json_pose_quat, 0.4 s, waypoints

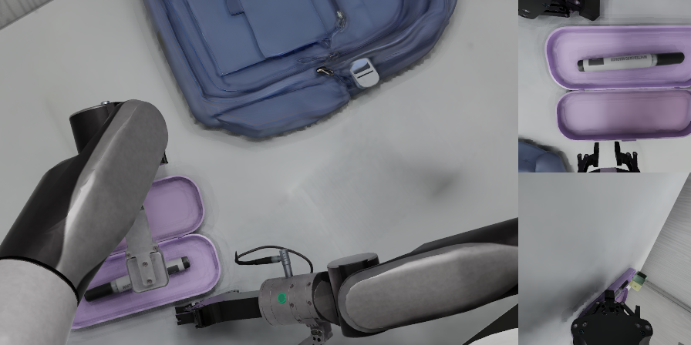R 325 49 23, 49 66 -57, 4 63 77, 0. L 522 -12 41, 21 -8 -97, 38 93 0, 28. Camera 184 38 980, 23 -18 -96, -62 -79 0
{"right": {"position": [0.325, 0.049, 0.023], "rotation": [0.220, 0.125, 0.877, 0.410], "gripper": 0.000}, "left": {"position": [0.522, -0.012, 0.041], "rotation": [0.114, 0.192, 0.975, -0.021], "gripper": 0.028}}

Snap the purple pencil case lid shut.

{"right": {"position": [0.328, 0.049, 0.018], "rotation": [0.220, 0.124, 0.877, 0.409]}, "left": {"position": [0.521, -0.013, 0.022], "rotation": [0.113, 0.193, 0.975, -0.020], "gripper": 0.029}}
